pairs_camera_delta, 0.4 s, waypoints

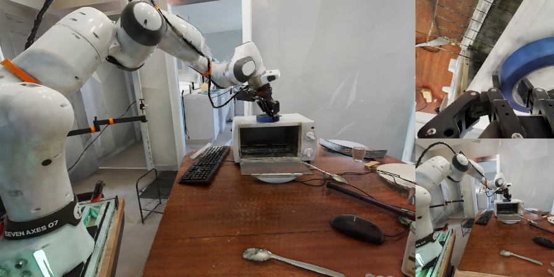R 301 -94 929, 46 81 37, -32 -23 92, 28. Camera 407, -7 -96 -28

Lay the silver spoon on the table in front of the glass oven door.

position x=-27 y=-35 z=-29 rotation rx=+0.0 ry=+0.0 rz=+0.6 grip=+17
